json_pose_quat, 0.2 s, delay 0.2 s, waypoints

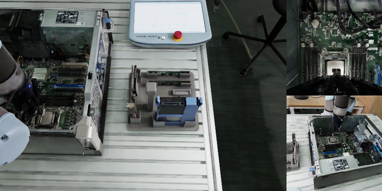R 337 -47 86, 0 1 -100, 100 0 0, 0. Camera 60 -361 734, 46 2 -89, 2 -100 -1
{"arm": {"position": [0.337, -0.047, 0.086], "rotation": [0.002, -0.707, -0.707, -0.003], "gripper": 0.000}}

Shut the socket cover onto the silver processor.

{"arm": {"position": [0.337, -0.054, 0.076], "rotation": [0.001, -0.706, -0.708, -0.003]}}
